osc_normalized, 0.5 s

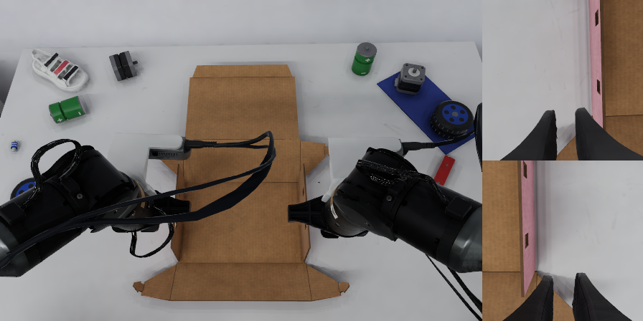R 230 -119 131, 24 -2 -97, -1 -100 1, 10. L 238 151 132, 26 1 -97, -1 -100 -1, 11. Camera 5 1 706, 49 2 -87, 1 -100 -2

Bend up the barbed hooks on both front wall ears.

[-0.196, -0.179, -0.144, 0.015, 0.081, -0.006, 1.00, -0.186, 0.181, -0.143, -0.025, 0.071, 0.003, 1.00]
